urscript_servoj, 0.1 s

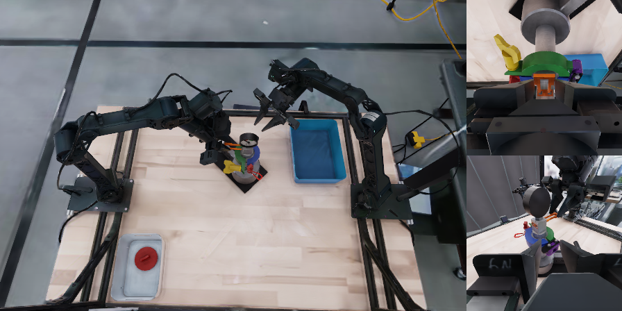R joints -45 124 109 -79 -70 -93, 186 -58 225, -67 66 -35, 70 71 0, 29. L joints 23 91 81 -43 16 19, 112 50 226, -4 -64 -77, 100 -5 -1, 23. Camera -297 23 1031, 42 1 -91, 3 -100 1
servoj([-0.7786, 2.1558, 1.9085, -1.3742, -1.2220, -1.6299]) # right
rq_move(163) # right
servoj([0.4071, 1.5932, 1.4151, -0.7419, 0.2751, 0.3308]) # left
rq_move(181) # left

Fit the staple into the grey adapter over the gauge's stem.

rq_move(165) # right
servoj([0.4030, 1.6094, 1.4321, -0.7433, 0.2757, 0.3446]) # left
rq_move(255) # left
